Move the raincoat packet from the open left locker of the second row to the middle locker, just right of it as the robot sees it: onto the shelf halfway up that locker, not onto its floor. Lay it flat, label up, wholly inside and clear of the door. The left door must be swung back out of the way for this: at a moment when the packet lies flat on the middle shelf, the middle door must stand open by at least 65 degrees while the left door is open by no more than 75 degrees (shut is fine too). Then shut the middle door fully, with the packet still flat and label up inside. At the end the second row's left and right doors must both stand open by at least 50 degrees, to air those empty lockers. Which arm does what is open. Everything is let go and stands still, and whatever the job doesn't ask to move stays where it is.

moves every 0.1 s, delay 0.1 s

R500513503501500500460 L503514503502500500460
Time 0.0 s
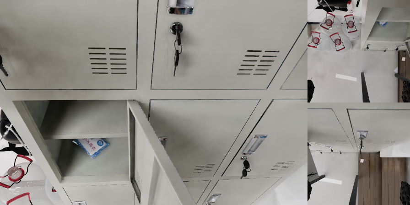C547 R586565308497588548600500506094 L424567297494589545600503507094

R501526506503501501460 L506529505504500500460
R501536508505501501460 L509538507506500501464
R501520510508501500477 L507519510510499502484
R500514514512501500487 L504512515514499503492
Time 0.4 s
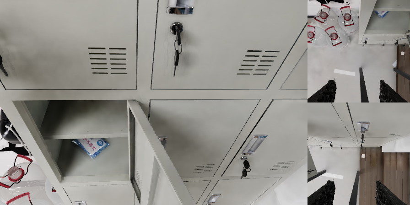C547 R586577308497590543600501506040 L427581296497591541600501505044

R500515517513502501500 L503514517515498503500
R500525516512502502500 L505525515514498502500
R500516515511502502500 L504516515512498502500
R500514518512502502500 L503514518513498502500
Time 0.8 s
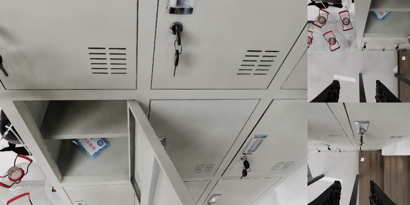C547 R587588309497589546600500505033 L429592297497589546600501505040

R499515519513502502500 L503515520515498502500
R498523518513502502500 L506524517515498502500
R499515516511502502500 L504514515513498502500
R499513518512501503500 L503511519514497502500
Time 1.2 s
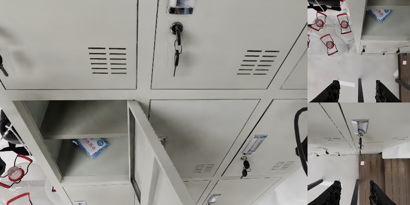C547 R587599311498587549600501503033 L432604299497587550600501505040

R498514520513501503500 L503512522516497502500
R498524518513501503500 L506522520515498502500
R498516516511501503500 L504514517513498502500
R499513519513502502500 L503510521514497502500
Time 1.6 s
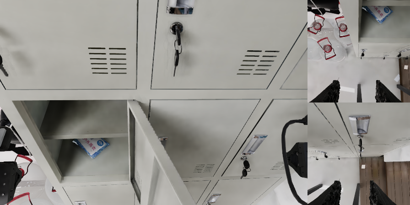C547 R587610313497585552600502502033 L435616300496584554600502505040

R499513523514502502500 L504512524516497502500
R499524521512502503500 L506524522514497501500
R499517518510501503500 L504518519511498501500
R498518520510501503500 L504515522513497501500
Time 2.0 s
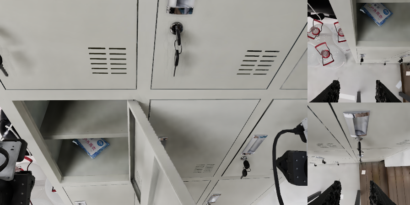C547 R588619315498582557600502500033 L437626302495581558600503505040

R499519521512501502500 L505513526515497501500
R499528520511501503500 L508523524515498501500
R498520518510501503500 L505515521513497500500
R498516521512501503500 L506511524515497500500
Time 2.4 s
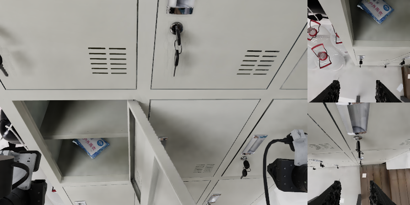C547 R588630316498581559600503499033 L440638303495579561600503505040

R499515524513501502500 L507509530517497500500
R498524522512501503500 L510519528516497501500
R498518519511500503500 L507512523514497500500
R497515521513500502500 L507508526516497500500
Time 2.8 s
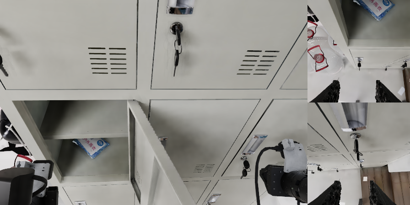C547 R588641318498579561600504497033 L443650305494577563600504504040

R498514525514500502500 L508506531519497500500
R498522524513501502500 L511518529517497500500
R498515519512501502500 L508510524515497499500
R497499518512500502500 L508505528517496499500
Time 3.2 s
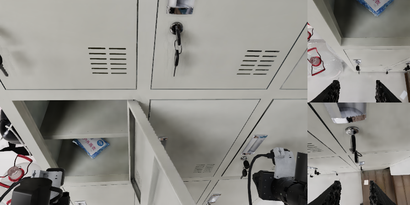C547 R588652320498577564600505496033 L447662307494575566600505504040

R498486518512500501500 L510504534519496499500
R498485516510500501500 L513515532517497499500
R497490510507499502500 L510510528515497498500
R497492507505499502500 L508503528516496498500
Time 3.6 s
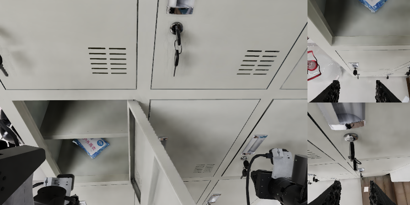C547 R589652323499573569600505496033 L450672310493571570600505504040

R496494506504499502500 L507499527515496498500
R497496504503500502500 L507503523513497498500
R498497503 L506504518510497499500
R498499501 L504502515509497499500
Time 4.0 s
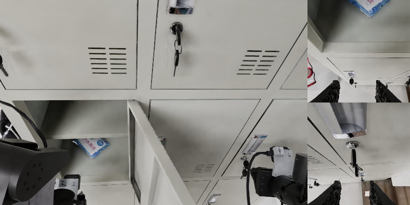C547 R588650325498570572600506497033 L452676314493566575600504505040

R498501499 L503500514508497499500
R499502498 L503500512508498499500
R500502498 L502501511507498499500
R500502499 L503502510506498499500
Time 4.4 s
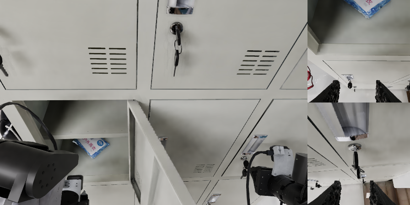C547 R588650325497569572600507497033 L454679316493563577600504506040

L503501511506498499500
L502499510506498499500
L501498508505498499500
L500496507505497499500
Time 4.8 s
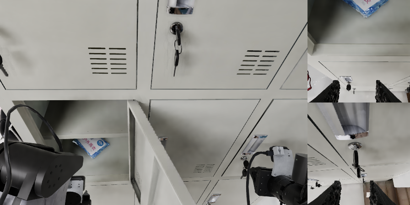C547 R588650325497569572600507497033 L454681317493562578600504506040

L500495507505498499500
L500495507505498499500
L500496507504498499500
L500497506503498499500
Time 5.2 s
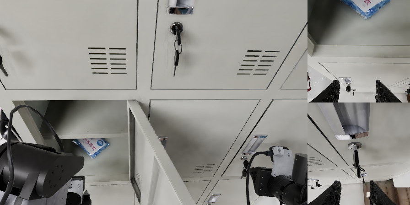C547 R588650325497570572600507497033 L454681317493561579600504506040

L500497504
L500498501
hold
hold
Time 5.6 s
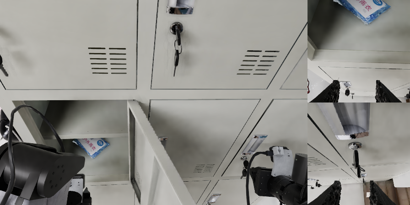C547 R588650325497570572600507497032 L454680319492559580600502508040

hold
hold
L498504512503500501540
L497507524506499502540
L496509535508498502525
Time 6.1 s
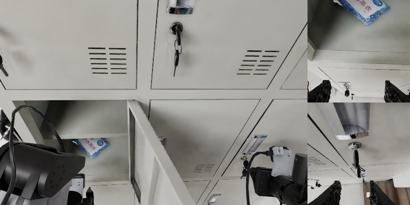C547 R588650325497570572600507497032 L455681320492558581600502508069

L494507539510498503505
L491504537509499503500
L490503533508500504500
L491500530507501503500
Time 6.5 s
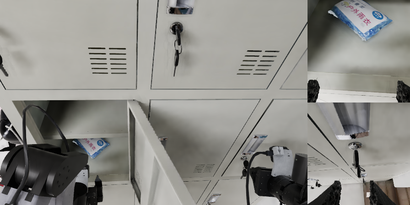C547 R588650325497570572600507497032 L455684332490550586599501511083

L494499529507503503500
L496500527506504502500
L498501526506505502500
L499501525506506502500
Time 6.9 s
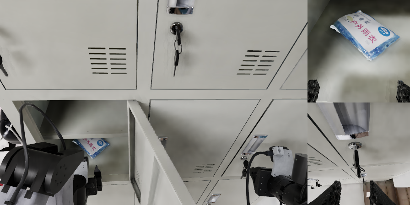C547 R588650325497570572600507497032 L452685341488543589599501513083

L500501525506506502500
L500500524504505502500
L500500524503505502500
L500501524501505502500
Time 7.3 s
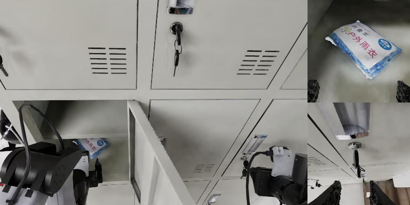C547 R588650325497570572600507497032 L452685348489537592599500511083

L499506523498504502500
L498511521496504502500
L498514520495504503500
L498515519494504503500
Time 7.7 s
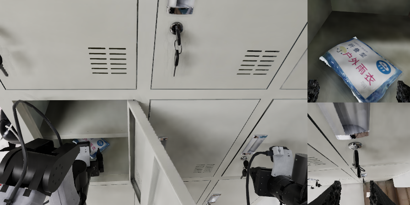C547 R588650325497570572600507497032 L452682357490532594599499511083

L498515519493504503500
L498515519493504503500
L497514520494504502500
L497515519494504502500
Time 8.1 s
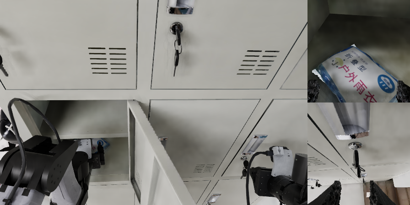C547 R588650325497570572600507497032 L452683364490532594599499511083

L497516517494504502500
L498516512493504503500
L499517509494504503500
L498517508494504503500
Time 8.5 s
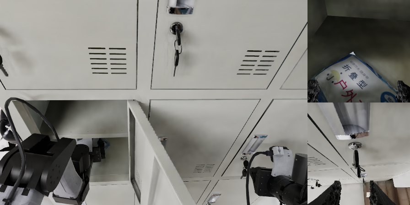C547 R588650325497570572600507497032 L451683370490533594599499511083

L498517508495504502500
L497516507495504502500
L498514508495504502500
L498514508495504502500
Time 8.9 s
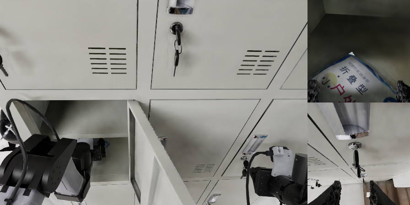C547 R588650325497570572600507497032 L451686372490534594599500511083

L498513507496504502500
L499513503495504502500
L498513500495504502500
L498513499495503502500
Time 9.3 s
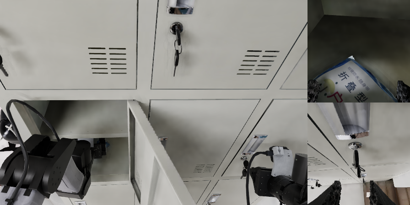C547 R588650325497570572600507497032 L451686375490533594599499510083

L498513499495503502500
L498512499495503502500
L499512499495503502500
L499511498496502501500
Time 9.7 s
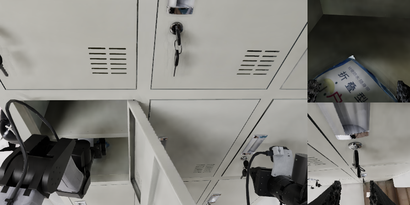C547 R588650325497570572600507497032 L451686375491534594600501509083

L499510497496501501500
L499509496497501500500
L499508496497500500500
L500508496
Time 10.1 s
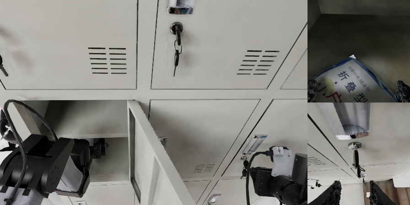C547 R588650325497570572600507497032 L451687375493535594600502507083

L500507496
L500507496
L499507496
L500507496
L500506497
L500506497
L499506497
L500505497
L500505497
L500505497
L500504497
L500504497
L500504497
L500504498
L500504498
L500504498
L500504498
L500504498
L500504498
L501504491
L502505485
L504505477
L506503473498500500500
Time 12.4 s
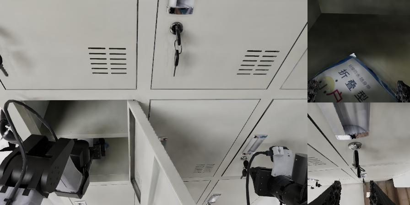C547 R588650325497570572600507497032 L451687374493535594600502507083

L507501472
L510497474
L511494476498501502500
L509492477498501503500
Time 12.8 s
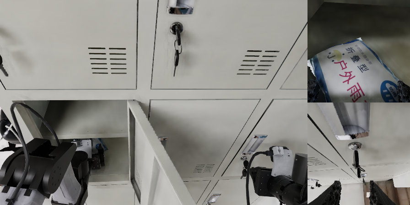C547 R588650325497569572600507497032 L452690364493537593600498508083

L507488480499500503500
L507487481500500504500
L508485483501499503500
L509484483
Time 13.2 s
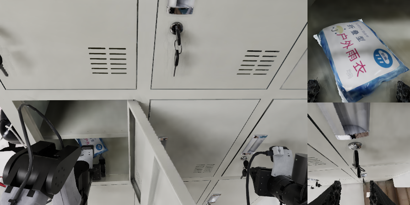C547 R588650325497570572600507497032 L454692355493541591600502507083

L509483483
L510483483502500500500
L510483483
L511483484
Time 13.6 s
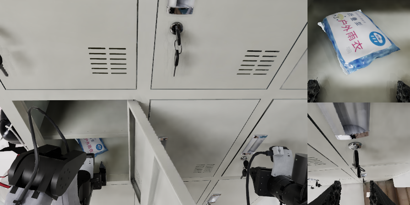C547 R588650325497570572600507497032 L455692347492542590600502508083

L509483493
L508483501503500500500
L506482507504500500500
L506483508504501500500
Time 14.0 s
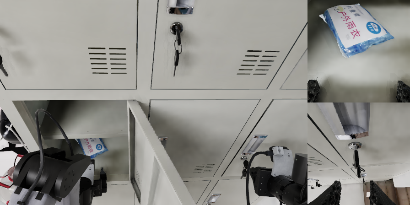C547 R588650325497570572600507497032 L456692342492543590600502508083

L506483508504501500500
L507476512505501499500
L507469516507501499500
L508463522509501499500
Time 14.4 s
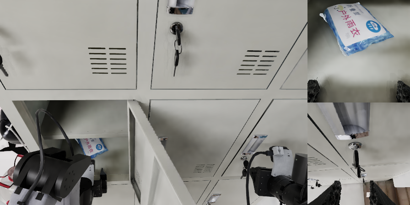C547 R588650325497570572600507497032 L457692341492545589600502508083

L508457527512501498500
L508458527513501498500
L508459526514501498500
L507459525514501498500
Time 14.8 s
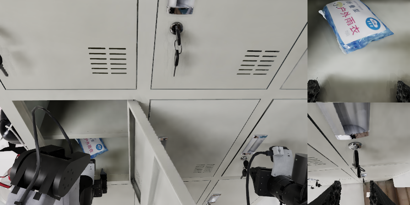C547 R588650325497570572600507497032 L457692341492548588600503508083

L507459525514500498500
L507459525514501498500
L507459526515501498500
L506460525515500498500
L505463523514500498500
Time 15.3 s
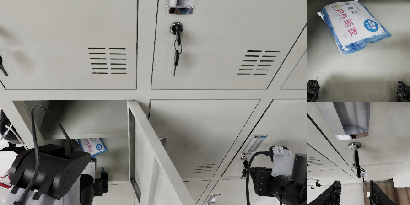C547 R588650325497570572600507497032 L457691342492547588600503507083

L504469519513500498500
L502476515511500498500
L501482510509500499500
L500487506506500499500
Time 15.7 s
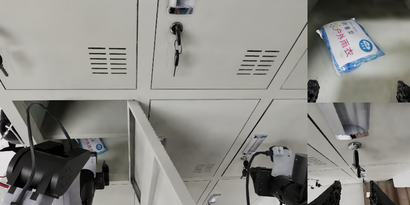C547 R588650325497570572600507497032 L459685346493541591600501507083

L499491504504500499500
L499495502
L500497501
hold
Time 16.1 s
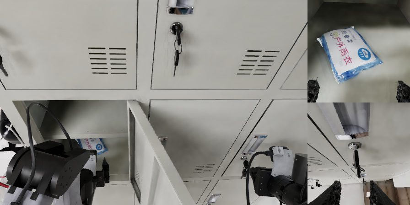C547 R588650325497570572600507497032 L459683347493538592600500507083

hold
hold
L499503506500493500510
L497507512500486501510
L495511516499480501506
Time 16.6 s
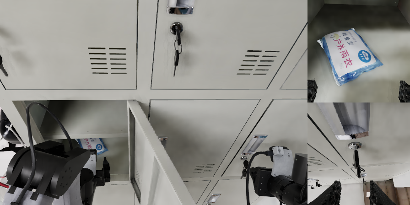C547 R588650325497570572600507497032 L459681349491535593600500509090

L492522512494477501500
L486532505490477501500
L481537502488476501500
L480539500487478501500
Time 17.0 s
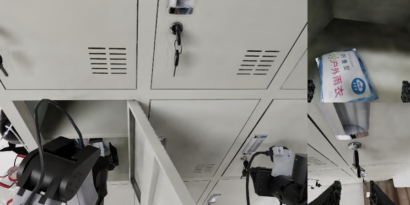C547 R588650325497570572600507497032 L461677359476529593597498525093

L481540498487481502500
L484540491487486502500
L485538491489488502500
L486535493490489502500
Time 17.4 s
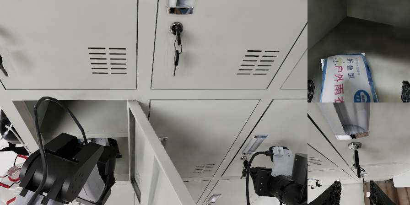C547 R588650325497570572600507497032 L459679364463532587592498539093

L487534495491490502500
L488531493491492502500
L489529493491493502500
L487530492492492502500
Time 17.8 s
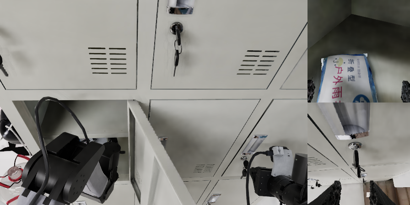C547 R588650325497570572600507497032 L458680366459533585590498544093

L487530493492492502500
L486530493492491502500
L486530490492492502500
L486531487492493502500
